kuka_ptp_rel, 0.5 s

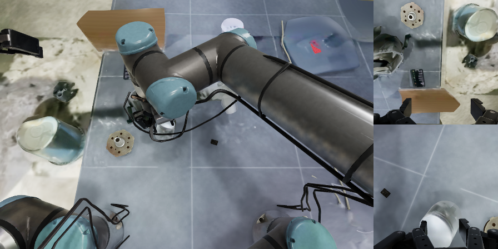R joints 121 -84 107 -102 -88 9, 316 78 155, -17 -7 -98, -38 93 0, 51. L joints 73 -127 112 -103 -81 -15, 371 352 413, 49 2 -87, -2 100 2, 87. Camera 72 2 749, 38 0 -92, 1 -100 0

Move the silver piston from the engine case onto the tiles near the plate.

R: PTP_REL {A1 1.36, A2 0.89, A3 2.55, A4 -3.48, A5 0.24, A6 1.34}
R: GRIP(11.3)
